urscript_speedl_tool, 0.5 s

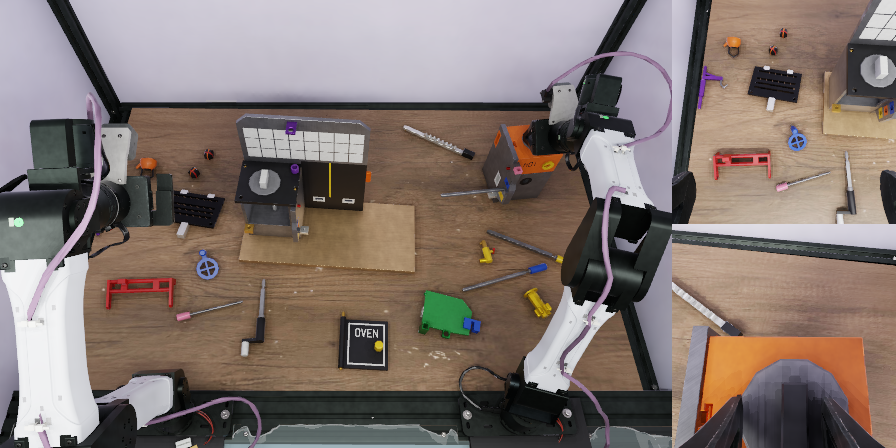R 417 806 691, -9 76 64, 99 1 13, 39. L -286 614 413, 1 77 64, 100 -2 1, 96. Camera 979, 1 86 51, 100 -1 0

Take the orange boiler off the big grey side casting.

speedl(in_tool([0.001, 0.000, 0.000, 0.00, 0.00, 0.00]), a=5) # right
rq_move(154) # right
speedl(in_tool([0.000, 0.000, 0.000, 0.00, 0.00, 0.00]), a=5) # left
rq_move(1) # left
